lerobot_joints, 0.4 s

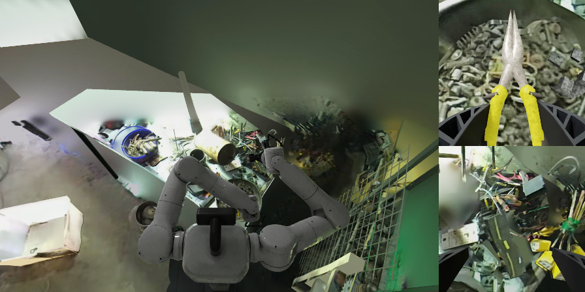R joints -32 -28 45 -120 144 51 -83, 468 -215 223, 59 6 -81, 14 -99 3, 89. L joints 170 102 -156 -105 -171 -44 77, 289 -104 51, 44 11 -89, 23 -97 0, 54. Camera -177 -29 1273, 56 3 -83, 2 -100 -2
{"right_j1.pos": -32.4, "right_j2.pos": -27.9, "right_j3.pos": 44.9, "right_j4.pos": -120.2, "right_j5.pos": 144.2, "right_j6.pos": 50.8, "right_j7.pos": -82.7, "right_grip.pos": 99, "left_j1.pos": 169.8, "left_j2.pos": 102.1, "left_j3.pos": -156.2, "left_j4.pos": -105.0, "left_j5.pos": -171.0, "left_j6.pos": -44.0, "left_j7.pos": 76.7, "left_grip.pos": 60}

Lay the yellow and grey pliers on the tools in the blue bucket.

{"right_j1.pos": -32.4, "right_j2.pos": -27.9, "right_j3.pos": 44.9, "right_j4.pos": -120.2, "right_j5.pos": 144.2, "right_j6.pos": 50.8, "right_j7.pos": -82.7, "right_grip.pos": 99, "left_j1.pos": 167.0, "left_j2.pos": 100.7, "left_j3.pos": -159.1, "left_j4.pos": -106.4, "left_j5.pos": -172.2, "left_j6.pos": -42.9, "left_j7.pos": 78.9, "left_grip.pos": 28}
